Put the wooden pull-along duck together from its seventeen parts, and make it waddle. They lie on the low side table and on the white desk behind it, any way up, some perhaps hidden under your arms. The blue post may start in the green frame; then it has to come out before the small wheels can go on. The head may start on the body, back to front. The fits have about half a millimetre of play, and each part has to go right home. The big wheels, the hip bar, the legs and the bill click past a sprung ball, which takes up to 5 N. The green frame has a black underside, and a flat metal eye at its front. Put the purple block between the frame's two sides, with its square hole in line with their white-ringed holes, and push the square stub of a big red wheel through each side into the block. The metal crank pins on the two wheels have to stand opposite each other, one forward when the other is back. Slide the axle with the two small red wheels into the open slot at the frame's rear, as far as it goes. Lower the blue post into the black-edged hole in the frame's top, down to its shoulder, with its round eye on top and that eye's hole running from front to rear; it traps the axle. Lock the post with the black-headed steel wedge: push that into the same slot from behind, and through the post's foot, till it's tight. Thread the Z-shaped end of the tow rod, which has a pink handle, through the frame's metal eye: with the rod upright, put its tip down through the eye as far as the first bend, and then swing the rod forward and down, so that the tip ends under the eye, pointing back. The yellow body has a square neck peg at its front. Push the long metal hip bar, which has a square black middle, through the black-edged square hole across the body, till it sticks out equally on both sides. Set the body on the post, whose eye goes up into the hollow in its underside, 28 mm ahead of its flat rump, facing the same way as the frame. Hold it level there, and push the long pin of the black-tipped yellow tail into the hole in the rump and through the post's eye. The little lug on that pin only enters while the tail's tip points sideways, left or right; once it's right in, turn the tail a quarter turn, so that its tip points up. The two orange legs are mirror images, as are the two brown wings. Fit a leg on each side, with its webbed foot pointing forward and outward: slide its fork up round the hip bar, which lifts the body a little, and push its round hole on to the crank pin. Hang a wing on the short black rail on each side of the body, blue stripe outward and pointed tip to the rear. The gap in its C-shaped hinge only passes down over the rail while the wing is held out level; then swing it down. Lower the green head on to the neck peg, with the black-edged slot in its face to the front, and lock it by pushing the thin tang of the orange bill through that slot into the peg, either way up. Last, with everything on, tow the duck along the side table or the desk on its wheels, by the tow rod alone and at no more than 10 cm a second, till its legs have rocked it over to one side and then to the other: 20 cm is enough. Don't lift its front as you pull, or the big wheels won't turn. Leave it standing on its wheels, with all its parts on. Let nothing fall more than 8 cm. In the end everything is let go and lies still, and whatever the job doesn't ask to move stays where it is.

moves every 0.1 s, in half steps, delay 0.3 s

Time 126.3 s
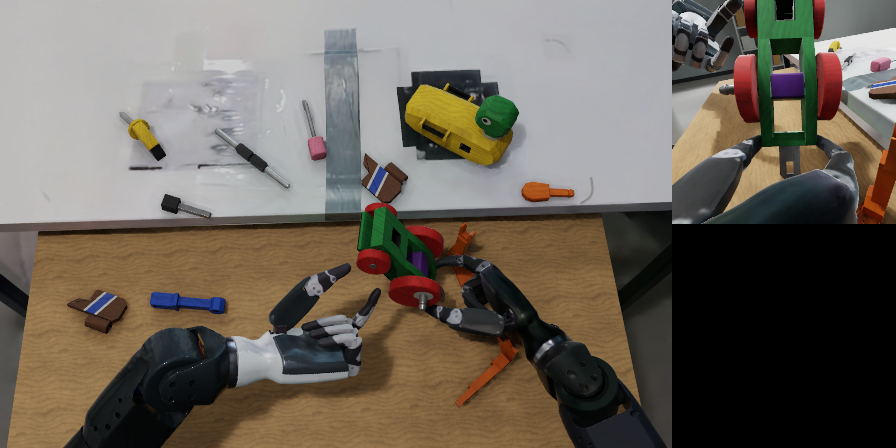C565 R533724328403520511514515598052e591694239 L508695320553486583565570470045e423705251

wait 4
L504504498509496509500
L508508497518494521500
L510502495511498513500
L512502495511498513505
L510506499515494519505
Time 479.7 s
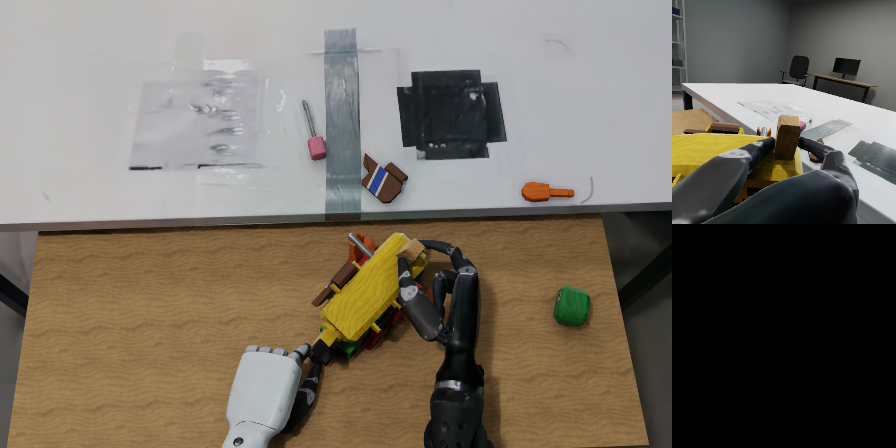C565 R525704332430500571570485569020e547710220 L496735306573550546495436577000e444715207

R500500500500502500518 L448478476
R500500500498500500513e512500503 L459484485
R510500493e520500496 L465488487
R515500487 L467488487
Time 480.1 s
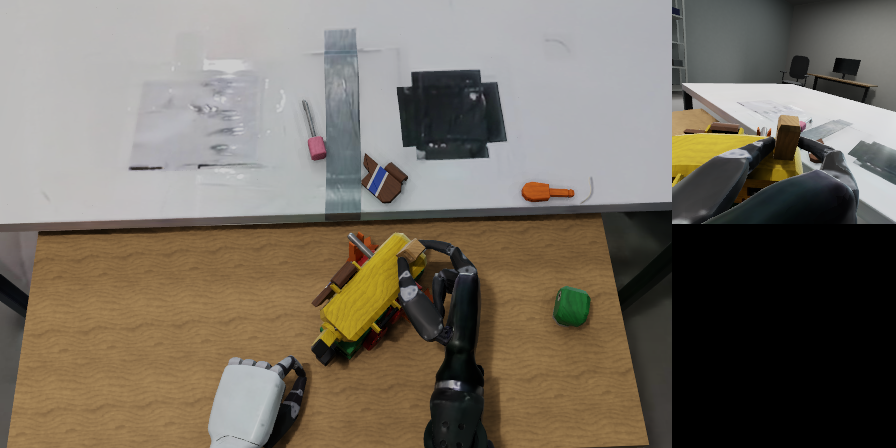C565 R525704332430500571570485569023e547710220 L491732302573550546495436577000e440714202

R519500486 L467486487
R515504487 L471488488
R511502491 L479496490
R509502491 L485502493
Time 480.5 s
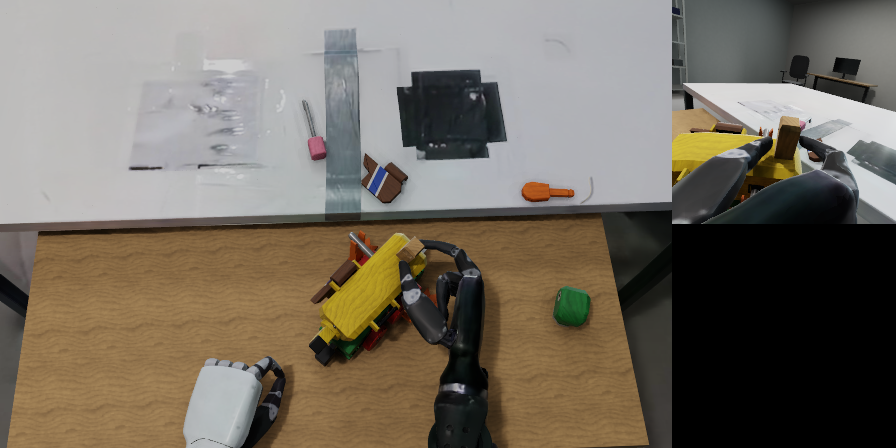C565 R526703331430500571570485569027e549710219 L485728301573550546495436576000e435713200

R509500489 L491506493
R511500487 L495506492
R513500487 L496506494
R513502489 L496506494
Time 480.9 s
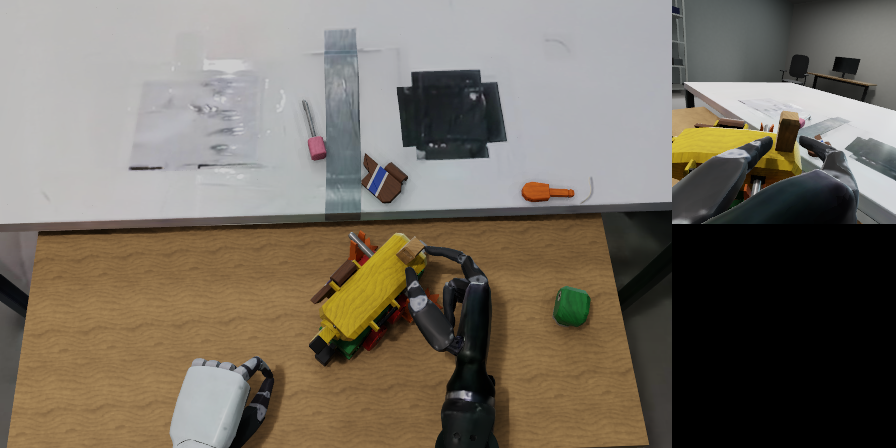C565 R528704329430501571570485569027e551710217 L482726300573550547495435576000e433712199

R511502491 L496506494
R508502495 L498506494
R504502498 L498504496
hold
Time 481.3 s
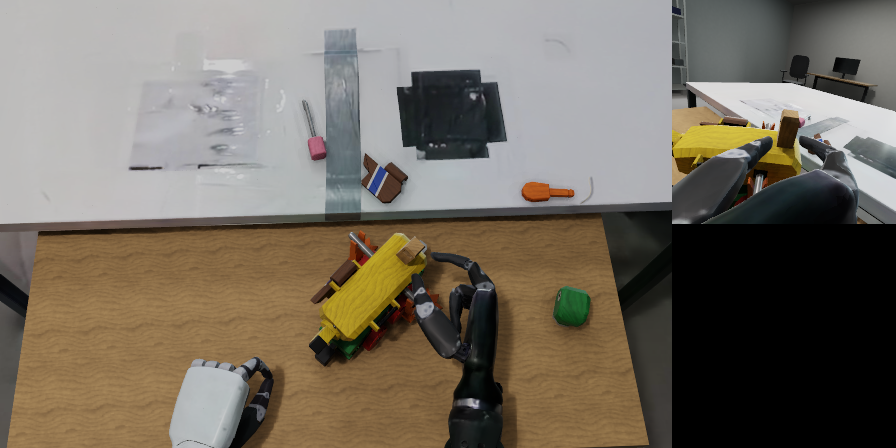C565 R530703327430500571570485570027e552710215 L482726300573550546496436577000e432712199

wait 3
R510494503503494486500
R519486507506488471500
R527482510507486463500
R527476512507486461500
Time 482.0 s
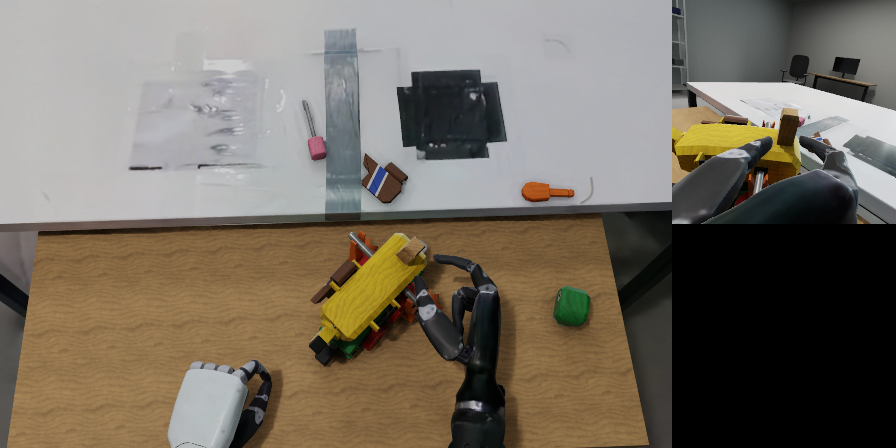C565 R530704326429501571570485570027e554710215 L481727299573551546496436577000e432712198

R525480512505486461500
R523482512505486461500
R521484516505486461500
R521484518505488461500e548482530
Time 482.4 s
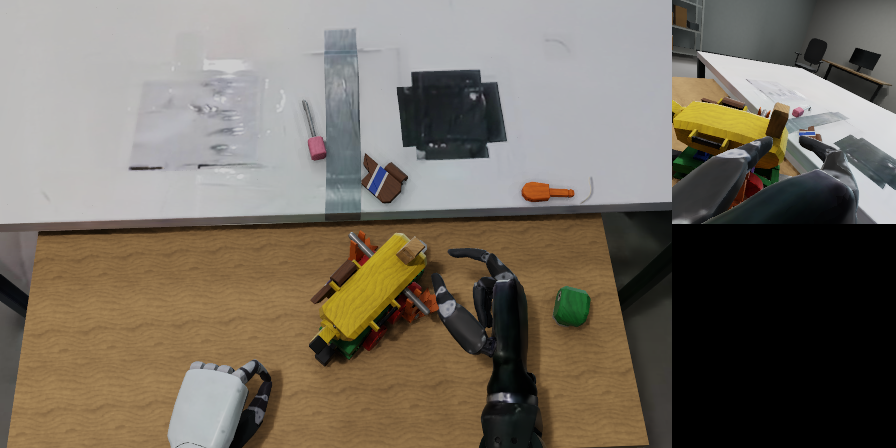C565 R536702327426516565558468575027e565708217 L481727299573551546496436577000e432712198

R520486523503488462508e543482535
R520488529501490464508
R517488537503490462510
R511488541503488462507
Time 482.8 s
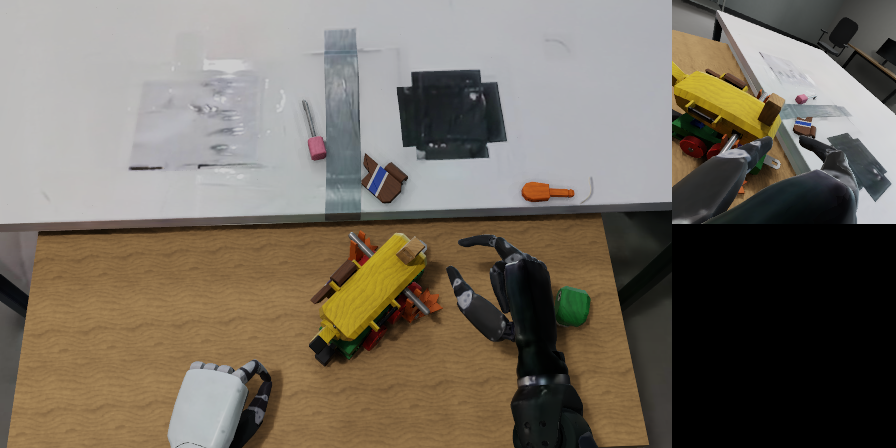C565 R539700330426535558541454579028e576704222 L481727299573551546496436577000e432712198

R500492548501486462509
R494492555501486462508e511476569
R483490562501486462510e496476579
R473486566501486466507
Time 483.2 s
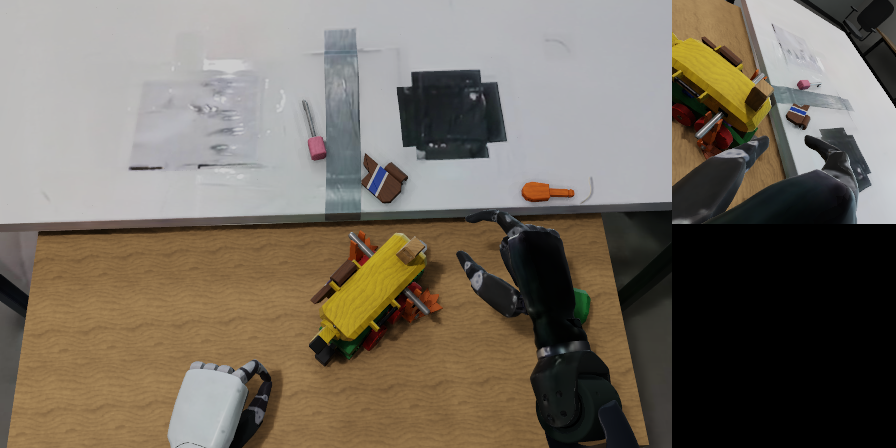C565 R542699336433552553522446581037e584700231 L481727299573551546496436577000e432712198

R459482569503484466509
R449486568503480464508
R445486564501480464510
R447486562501482464507e468460585
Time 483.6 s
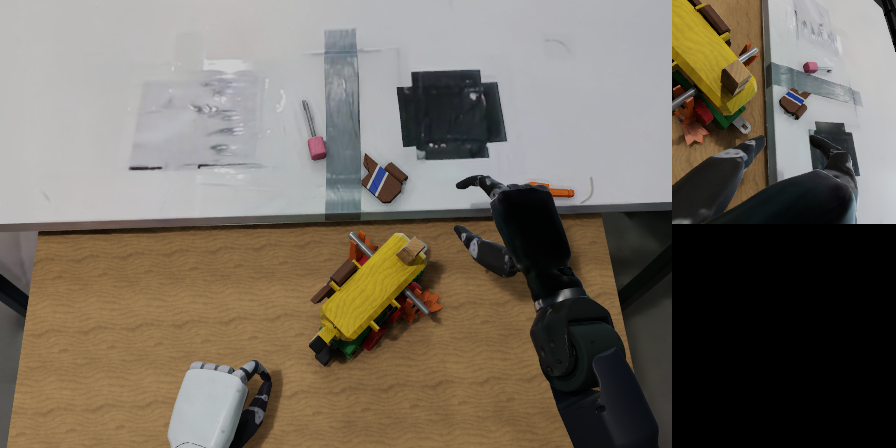C565 R540700346444569547501445583046e585695244 L481727299573551546496436577000e432712198

R446486556503482464509e464462577
R442490549502480468507
R445494538499480466509
R450496534499482464507
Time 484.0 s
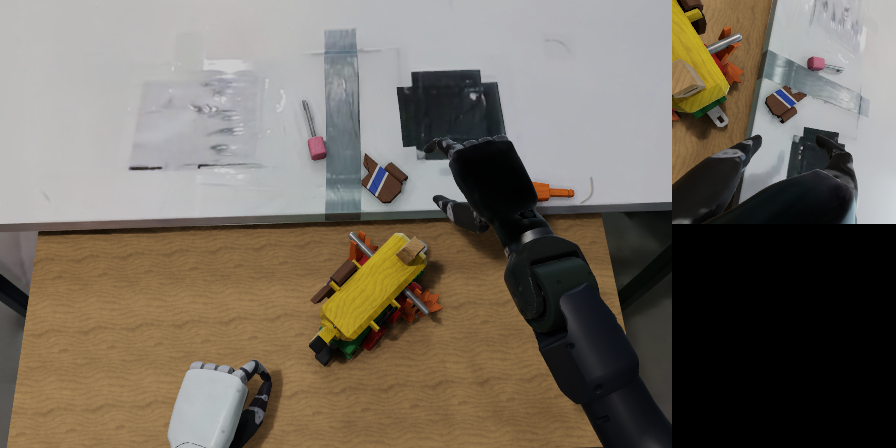C565 R532700357459582541478448582055e582687260 L481727299573551546496436577000e432712198

R452498528501482464506
R456500521501482464500
R461506513499482464500
R467510509499482464500
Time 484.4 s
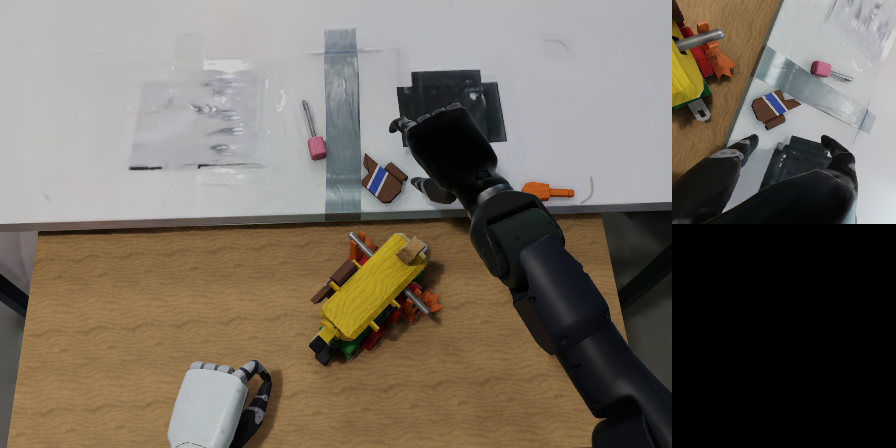C565 R524701364475590535458457580063e577679272 L481727299573551546496436577000e432712198

R470514502499482462500
R474518498499482462500
R479520494499484462500
R483524491499484462500
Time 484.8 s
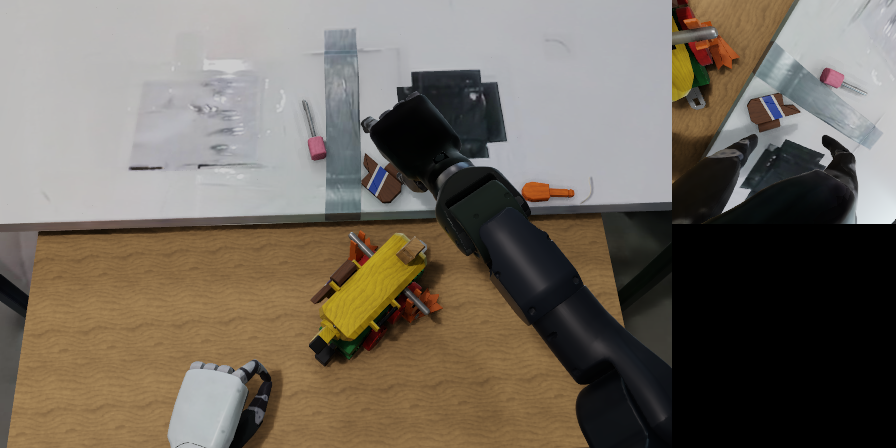C565 R519703366494594532441470575064e573673279 L481727299573551546496436577000e432712198

R488514495500488478500
R490512495500490480500
R496514494500490478500
R495516492498490478500
